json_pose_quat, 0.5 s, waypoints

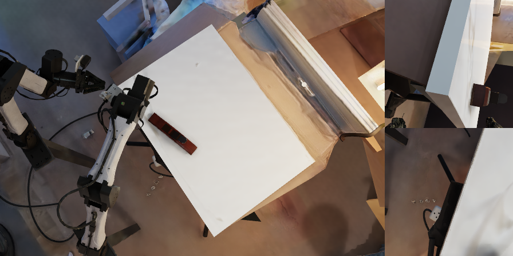R 353 82 141, -11 32 -94, 96 28 -2, 77. L 328 249 27, 74 -62 -27, 21 -16 96, 46. Camera 368 -275 1406, 10 14 -98, 82 -57 0
{"right": {"position": [0.353, 0.082, 0.141], "rotation": [0.144, -0.592, -0.787, -0.097], "gripper": 0.077}, "left": {"position": [0.328, 0.249, 0.027], "rotation": [0.551, 0.719, 0.340, 0.251], "gripper": 0.046}}

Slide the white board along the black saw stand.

{"right": {"gripper": 0.078}, "left": {"position": [0.365, 0.217, 0.009], "rotation": [0.552, 0.718, 0.342, 0.252], "gripper": 0.037}}
